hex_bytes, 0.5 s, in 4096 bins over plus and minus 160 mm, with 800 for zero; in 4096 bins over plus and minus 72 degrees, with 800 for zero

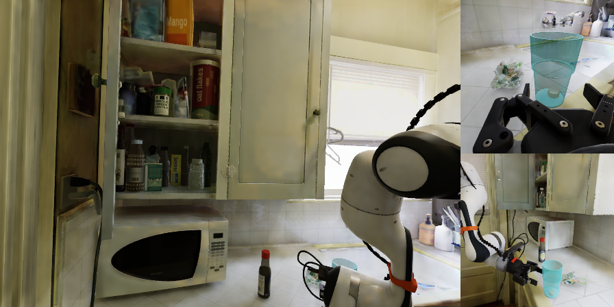R 427 465 792, 46 17 87, 88 -1 -47, 88. Camera 529, 0 0 100, 100 -5 0

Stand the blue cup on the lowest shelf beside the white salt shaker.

7F67FF9F08077FA7FE003
